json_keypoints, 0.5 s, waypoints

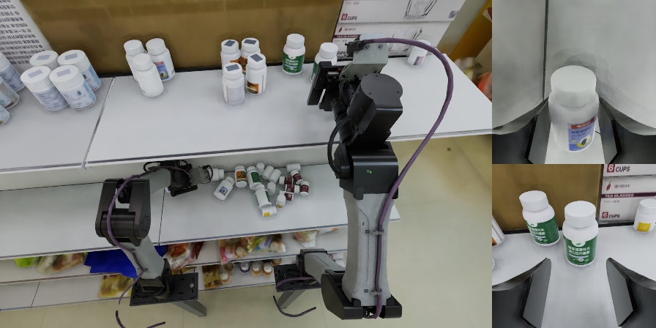R 293 -246 562, 99 -6 9, -5 -100 -2, 63. L 383 209 26, 44 -12 -89, -89 -19 -42, 49. Camera -162 -29 911, 57 -4 -82, -8 -100 -1
{"right": {"points": [173.4, -239.3, 550.5, 294.9, -204.7, 562.8, 290.4, -287.2, 561.0]}, "left": {"points": [329.7, 223.0, 132.6, 352.1, 202.3, 11.5, 413.3, 215.7, 40.2]}}

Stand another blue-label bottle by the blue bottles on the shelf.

{"right": {"points": [83.6, -231.1, 574.0, 205.5, -197.9, 588.1, 200.3, -280.9, 580.8]}, "left": {"points": [325.0, 223.8, 134.5, 365.4, 207.2, 21.9, 389.8, 212.6, 33.2]}}
